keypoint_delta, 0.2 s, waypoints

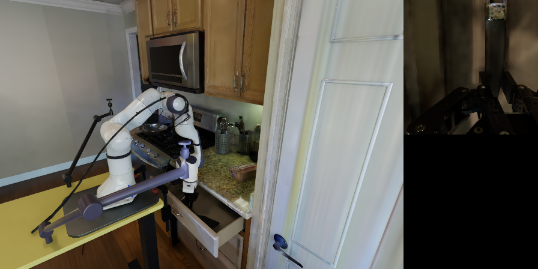R -79 865 1053, -5 100 4, 77 1 64, 23. Camera 725, 0 34 94, 100 0 0

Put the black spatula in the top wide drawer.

R504503501520501514486500485
